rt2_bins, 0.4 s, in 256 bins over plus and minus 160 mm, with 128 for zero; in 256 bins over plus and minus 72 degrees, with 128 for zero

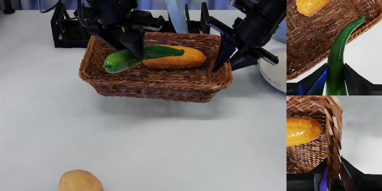R 454 -156 86, 3 51 -86, -8 -85 -51, 13. L 359 16 184, 16 -33 -93, -60 -78 17, 24. Camera -226 2 552, 79 0 -62, -1 -100 0

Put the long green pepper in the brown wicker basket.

0 128 128 128 128 128 128 255 177 122 110 114 109 92 255
